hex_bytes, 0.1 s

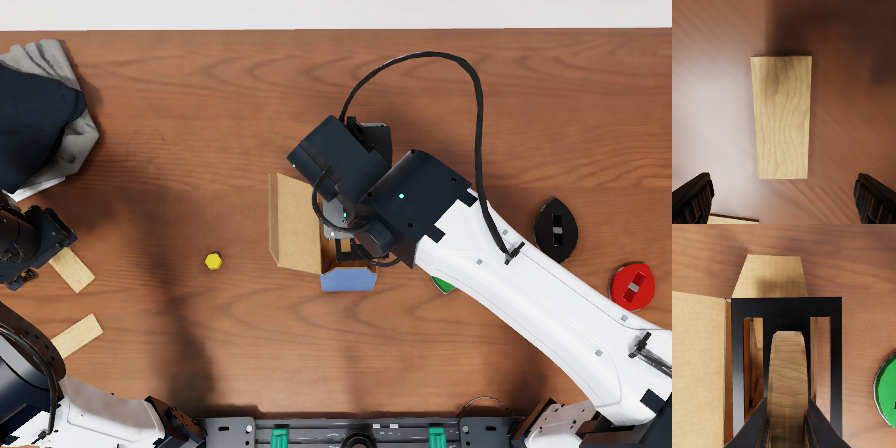R 33 587 241, -4 90 43, 100 2 5, 16. L -445 726 208, -7 100 6, 69 1 73, 66. Camera 795, 0 94 34, 100 0 0

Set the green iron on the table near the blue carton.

8007DB808800800800FFF800800800800800800508
